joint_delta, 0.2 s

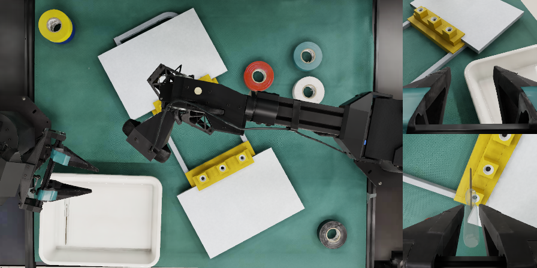R joints -10 35 -36 0 92 -59, 84 35 174, 0 -3 -100, 64 77 -2, 10. L joints -16 -62 77 -15 7 16, -75 230 196, -28 -88 -37, -95 31 -1, 39. Camera 33 20 884, -2 -2 -100, 2 -100 2

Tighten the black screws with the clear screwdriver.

R481523438504527212490 L500500500500500500501
